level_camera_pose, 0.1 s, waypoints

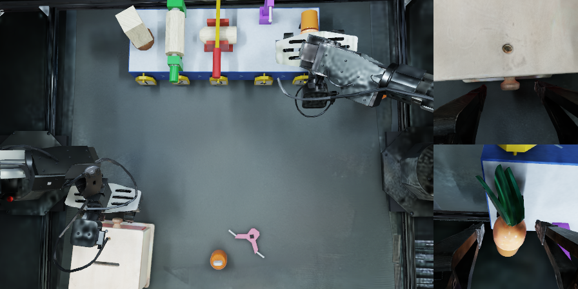R 155 754 285, 6 89 45, -100 7 0, 60. L -277 807 -101, -5 82 -58, -100 -1 7, 57. Camera 868, -6 99 8, 100 6 0
R539689321506589545400507500060 L431702225495582442400499507057

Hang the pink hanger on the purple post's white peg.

R537686321506589545400507499061 L433695234495582443400499507058
